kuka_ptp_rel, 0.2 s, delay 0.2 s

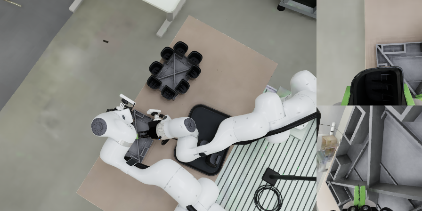R joints 65 53 -24 -80 49 177 62, 648 195 45, 60 46 -65, -50 -42 -76, 0. L joints -24 45 18 -53 -34 101 83, 745 144 148, 1 -36 -93, -100 -5 1, 62. Camera 465 289 1528, 11 -19 -97, -86 -51 0

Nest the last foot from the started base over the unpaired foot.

R: PTP_REL {A1 -2.36, A2 -7.21, A3 1.27, A4 -3.29, A5 2.47, A6 -8.07, A7 1.44}
R: GRIP(44.3)
L: PTP_REL {A1 3.88, A2 -4.74, A3 -2.77, A4 -8.32, A5 -7.83, A6 1.14, A7 3.58}
L: GRIP(22.1)
